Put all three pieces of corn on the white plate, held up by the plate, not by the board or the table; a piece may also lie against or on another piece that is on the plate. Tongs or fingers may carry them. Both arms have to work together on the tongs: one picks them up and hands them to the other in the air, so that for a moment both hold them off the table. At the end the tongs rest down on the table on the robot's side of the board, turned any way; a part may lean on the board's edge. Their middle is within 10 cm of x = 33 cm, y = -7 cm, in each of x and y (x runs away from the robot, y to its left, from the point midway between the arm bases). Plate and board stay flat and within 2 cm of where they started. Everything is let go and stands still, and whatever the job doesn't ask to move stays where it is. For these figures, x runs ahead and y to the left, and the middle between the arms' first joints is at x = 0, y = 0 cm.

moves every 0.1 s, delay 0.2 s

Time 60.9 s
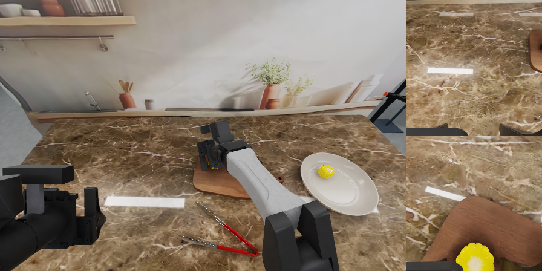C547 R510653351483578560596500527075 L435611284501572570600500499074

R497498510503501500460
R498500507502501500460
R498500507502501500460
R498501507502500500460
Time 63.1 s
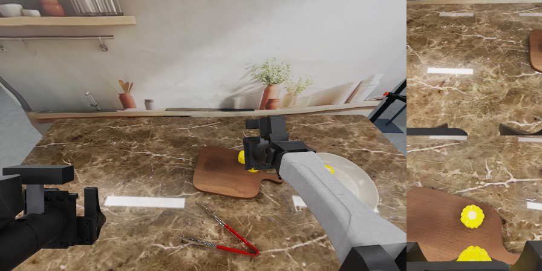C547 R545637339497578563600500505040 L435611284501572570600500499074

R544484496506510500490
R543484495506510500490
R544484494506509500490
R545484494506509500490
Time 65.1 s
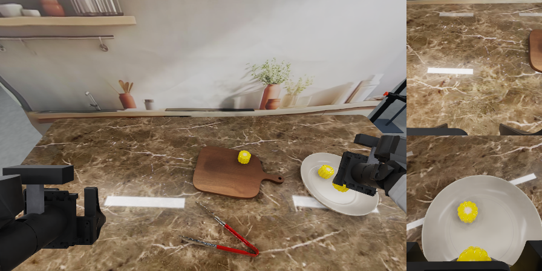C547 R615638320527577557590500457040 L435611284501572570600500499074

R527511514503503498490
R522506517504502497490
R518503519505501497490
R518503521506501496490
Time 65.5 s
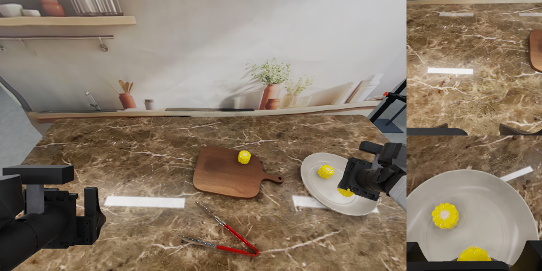C547 R621647321528580554589500454040 L435611284501572570600500499074

R516506518505501497490
R514506515504501498490
R514503515504501498490
R514501515504501497490
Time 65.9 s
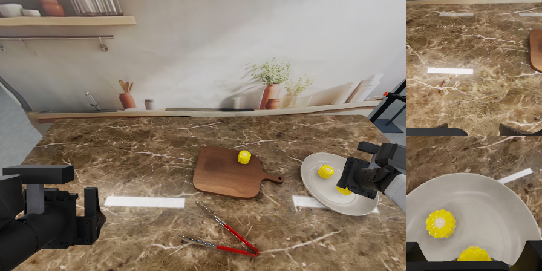C547 R623650324528579555589500454040 L435611284501572570600500499074

R514500514504501497490
R514500514504501497490
R513501513504501497490
R512499511504501497490
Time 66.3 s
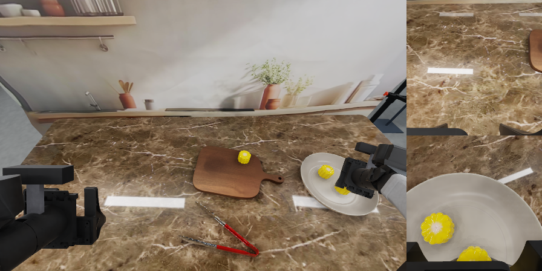C547 R624653326528579555589500454040 L435611284501572570600500499074

R511497509504501498490
R511495508504501498490
R510495508503501498490
R510495508503501498490
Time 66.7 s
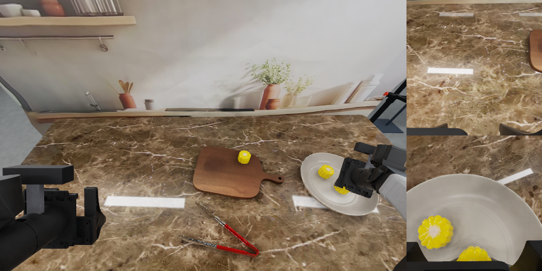C547 R625654327528578555589501454040 L435611284501572570600500499074

R510495508503501498490
R510496507503501498490
R510497506503501498490
R509498506503501498490
R509498506503501498490
R509498506503501498490
R509498506502501498490
R509498505502501498490
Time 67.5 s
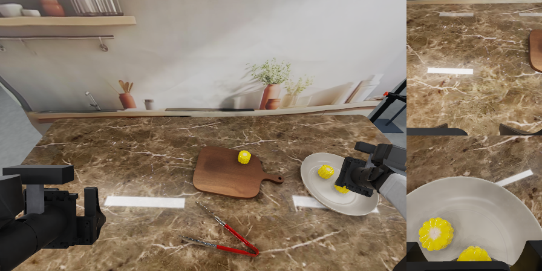C547 R625653328529578556589500454040 L435611284501572570600500499074

R508498505
R508497505502501498490
R508497505502501498490
R508497505502501498490
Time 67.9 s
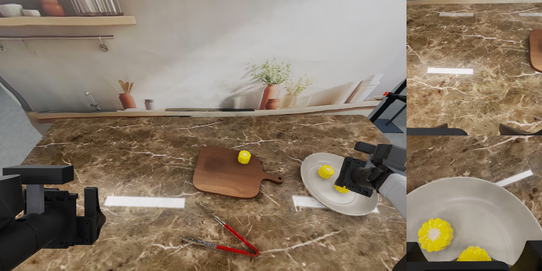C547 R625654328529578556589500454040 L435611284501572570600500499074

R508497505502501498490
R508497505502501498490
R507497504
R505497502
R503498501
hold
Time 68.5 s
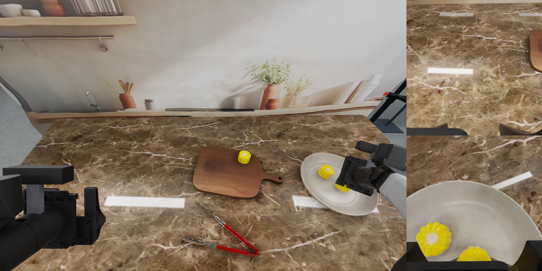C547 R627653329530577557589500454040 L435611284501572570600500499074

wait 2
R501504502
R502508504
R502509504
R501508503
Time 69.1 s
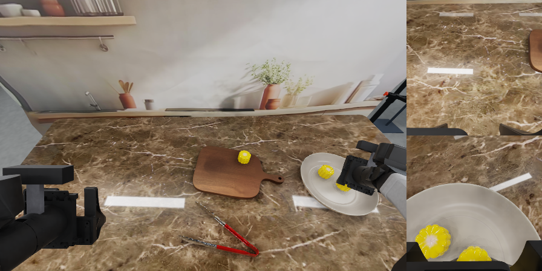C547 R627653330530576558589500454040 L435611284501572570600500499074

R500504501500500501521
R500501501500500500521
R499501500500500501521
hold
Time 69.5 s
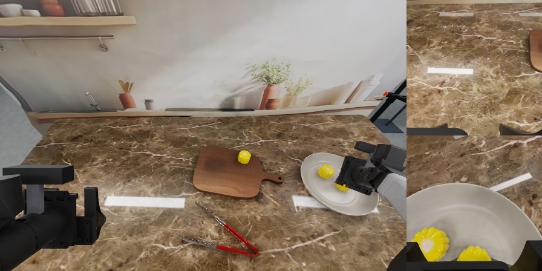C547 R628655330530576558589500454048 L435611284501572570600500499074

hold
R499502499
R499502499
R499502498
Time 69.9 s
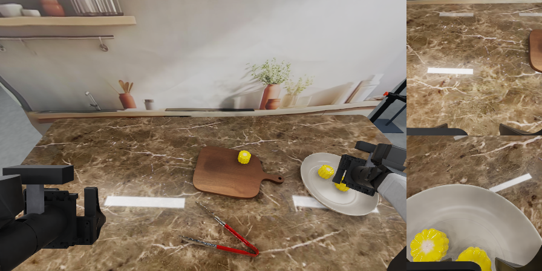C547 R628655331530576558589500453061 L435611284501572570600500499074

R498490497500501500500
R497477495501501499500
R494457494503500499500
R491437492504500498500
R475427495505497498513
R462426500506494497513
R451446503504492498507
R442470504500491500500
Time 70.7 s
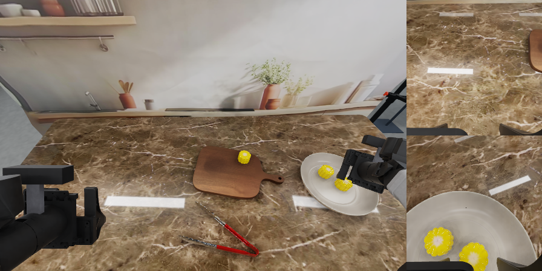C547 R627643329531574560589500454071 L435611284501572570600500499074

R443491501497491502500
R446504495494492504500
R449506493494493503500
R452500494495493502500
